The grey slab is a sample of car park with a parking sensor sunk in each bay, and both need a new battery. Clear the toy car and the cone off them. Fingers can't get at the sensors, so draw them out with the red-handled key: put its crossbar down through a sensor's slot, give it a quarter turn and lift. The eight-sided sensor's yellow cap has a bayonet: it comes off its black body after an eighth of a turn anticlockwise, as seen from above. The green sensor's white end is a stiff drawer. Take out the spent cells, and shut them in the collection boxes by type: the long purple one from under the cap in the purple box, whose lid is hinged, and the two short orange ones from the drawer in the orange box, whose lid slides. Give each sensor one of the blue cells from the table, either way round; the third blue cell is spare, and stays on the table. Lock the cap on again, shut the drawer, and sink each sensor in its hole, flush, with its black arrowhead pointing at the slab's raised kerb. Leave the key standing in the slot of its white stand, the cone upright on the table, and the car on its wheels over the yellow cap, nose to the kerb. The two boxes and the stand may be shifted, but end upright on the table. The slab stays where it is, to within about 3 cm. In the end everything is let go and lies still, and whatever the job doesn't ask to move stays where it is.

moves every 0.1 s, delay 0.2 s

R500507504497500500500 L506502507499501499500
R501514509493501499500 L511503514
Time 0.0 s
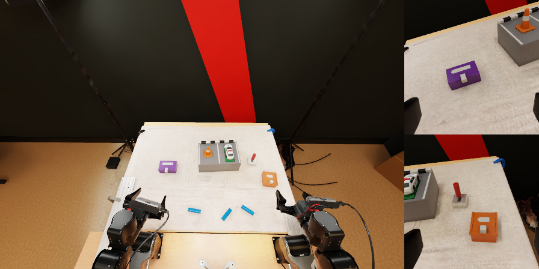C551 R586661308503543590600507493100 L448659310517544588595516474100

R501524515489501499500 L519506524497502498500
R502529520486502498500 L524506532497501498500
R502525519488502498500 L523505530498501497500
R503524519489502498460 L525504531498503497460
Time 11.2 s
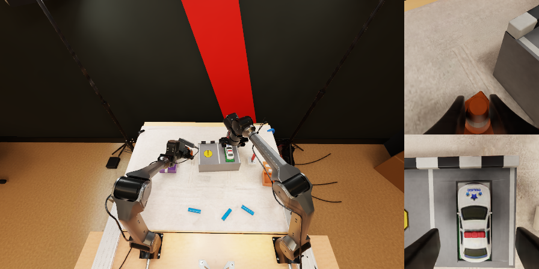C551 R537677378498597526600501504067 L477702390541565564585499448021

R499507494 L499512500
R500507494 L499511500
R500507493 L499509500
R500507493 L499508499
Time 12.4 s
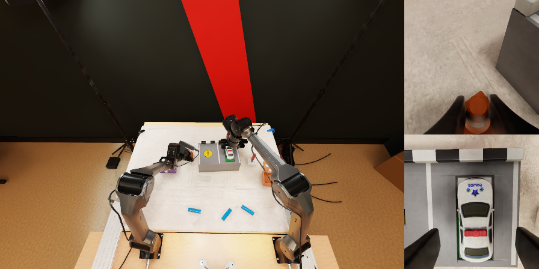C551 R536680377498597524600501504067 L477708390541565565585499447021

hold
R500509502 L500501500499499501534
R499518505 L500501500499499501534
R499524506 L500501500500499501528
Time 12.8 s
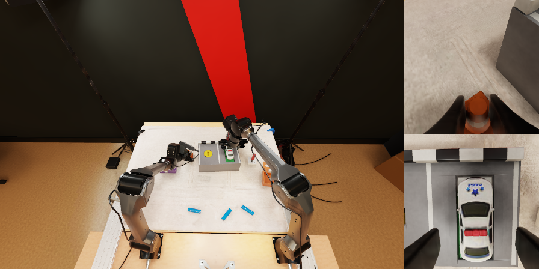C551 R536680377498597524600501504067 L477708390541564565585499447024

R498526509 L499501500500499501509
R499522509 L494496495
R499517508 L490491489
R499512507 L489478483
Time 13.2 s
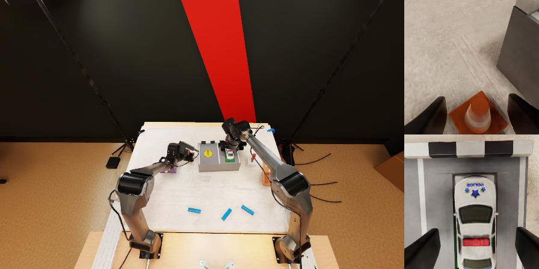C551 R536685377499597523600500504067 L477708390540564565585500447054

R499508506 L489465481
R500506505 L492466485
R500504505 L488473479502501498500
R500504504 L483481471
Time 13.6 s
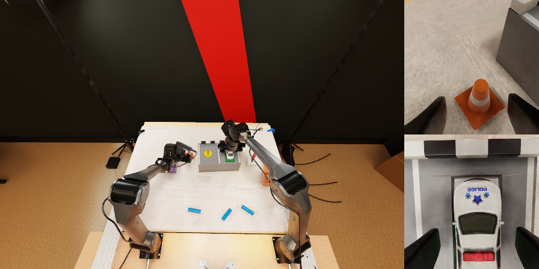C551 R536690378499597523600501504067 L473702386539565565586500449054

R500503504 L480486467
R501502504 L479490466502502499500
R501502503 L478493465502502499500
R501502502 L477497463502502499500
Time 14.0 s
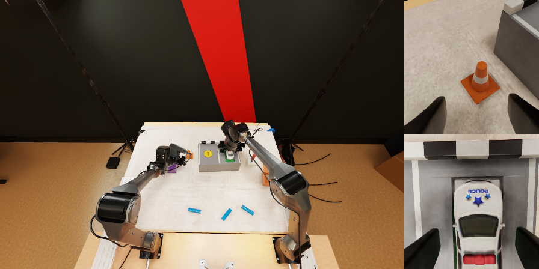C551 R536690378498597523600501504067 L467696378539564566586500449054

R501501501 L486496475502502499500
R502501501 L486498476503502498460
L483499473503501498460
L479501466503501498460
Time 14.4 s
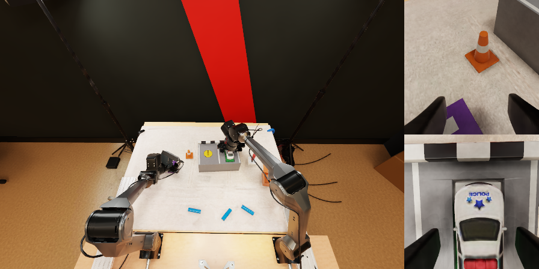C551 R536691379498597524600501504067 L459696367540563566586500448047

L485499476503502499478
L486503478503502499494
L484507475503502499500
L481511469503502499500
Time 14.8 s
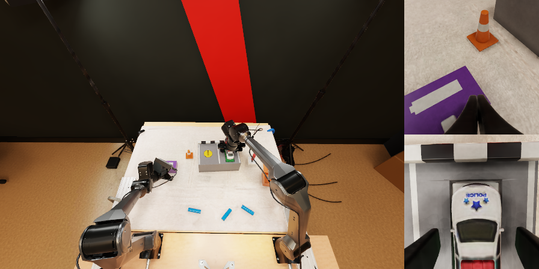C551 R536691379498597524600501504067 L452697358541562567586499449000

L487507478503502499500
L489507482503502499500
L490507485503502499500
L490509484503502500500
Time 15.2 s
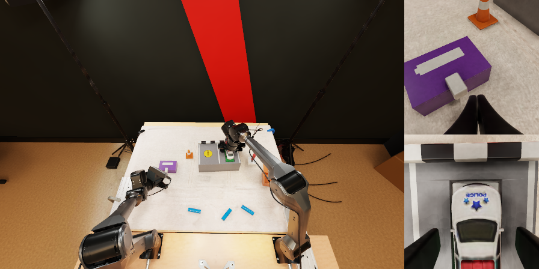C551 R536691379498597523600501504067 L446702350542561568586498449000

L493509486503502500500
L498510493502502499500
L502510499
L503509503
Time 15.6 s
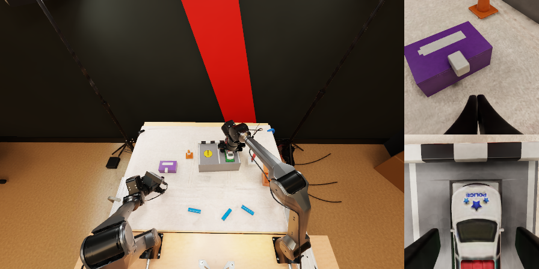C551 R536691379498597523600501504067 L443705346542559569585500448000

L503507503
L505505504
L506505504
L507504504
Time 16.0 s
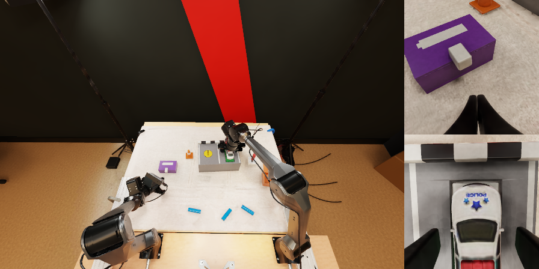C551 R536691379498597523600501504067 L442707346542558569585500448000

L506504504
L505503504
L504502502
L503501502
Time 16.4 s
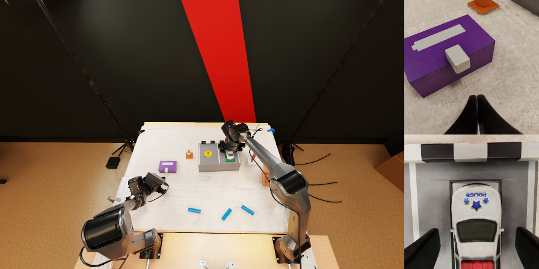C551 R536691379498597523600501504067 L444709348543558569585500447000

L502501501
L502501501
L502500501
L502500501
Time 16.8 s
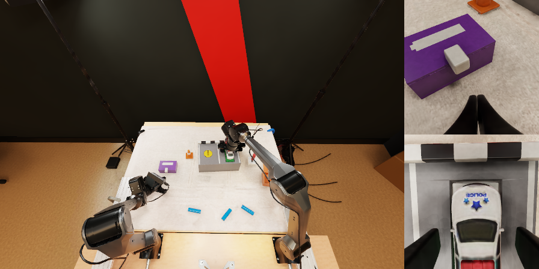C551 R536691379498597523600501504067 L444709348543558569585500447000

hold
hold
hold
hold
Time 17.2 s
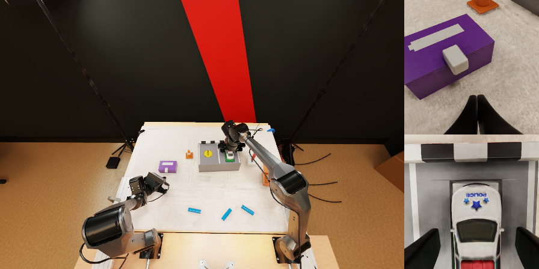C551 R536691379498597523600501504067 L444709348544558569585499447000

hold
R500500500500500499460 L500504507
R500499500500500499460 L500508514501500500500
R500499500500500499460 L499507525
R499499500500500499461 L498503533
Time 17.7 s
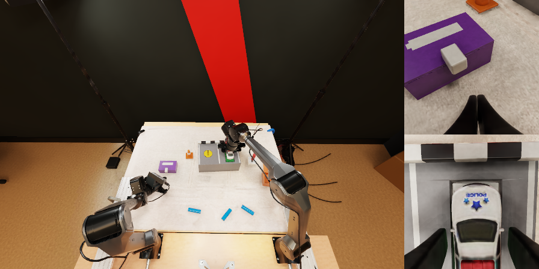C551 R536691379498597523600501504047 L445711349544558568585498447000

R499499500500500500461 L498488526
R500499500500500500461 L498475516
R501491500 L499467510
R502483500 L500463511
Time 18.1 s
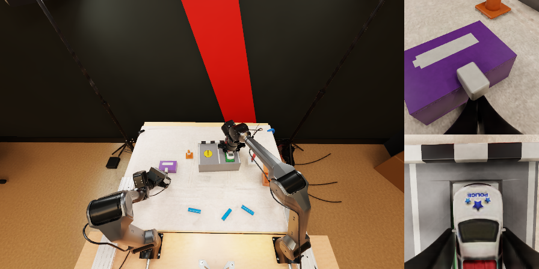C551 R536691379498597523600501504040 L445711357544558569585499447000

R508481487 L499464516
R515482474 L500467519
R515487474 L500476515
R516490472 L500481516
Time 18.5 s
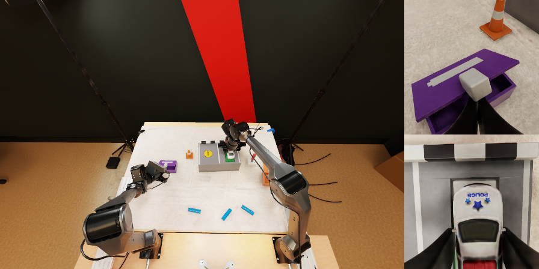C551 R537688377499597522600500504040 L445701361544558569585499447000

R518494470 L500484518
R520496465 L499483521
R521496463501500501490 L499488520
R522496464 L499492517
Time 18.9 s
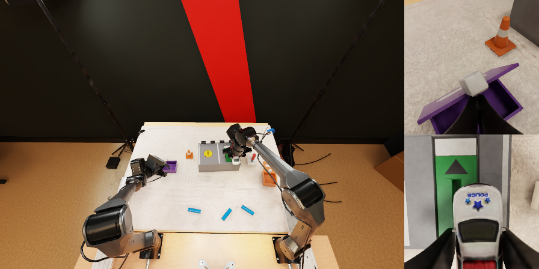C551 R542686366500598521600500504040 L445696366544558569585499447000

R522496464 L500495515
R522503464 L500496512
R521509465 L500497510
R519513467 L499498508501500500500
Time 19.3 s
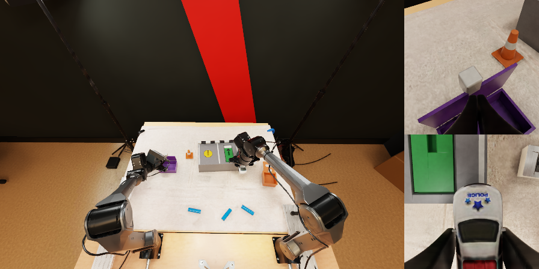C551 R549686353500598521600499504040 L445694371544557569585499447000

R514523476 L499498506
R510531485501499502490 L499498505
R507537490 L499496506
R504525495 L499495506
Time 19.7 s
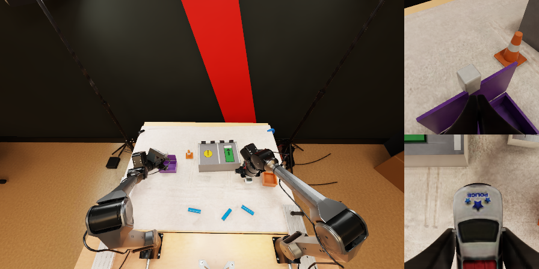C551 R554692342500598520600499504040 L445695373544558569585499447000

R501522499 L499495505
R499521502502500502490 L499495504
R499524502 L500495503
R500521501 L499495503
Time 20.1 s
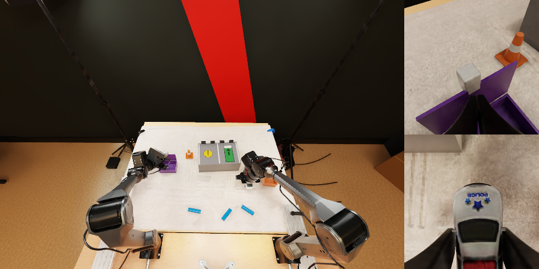C551 R556701339499598521600500505040 L445695374544558569585499447000

R500518501 L499496503
R500515501 L499496502
R500514500 L500498501
R501513499
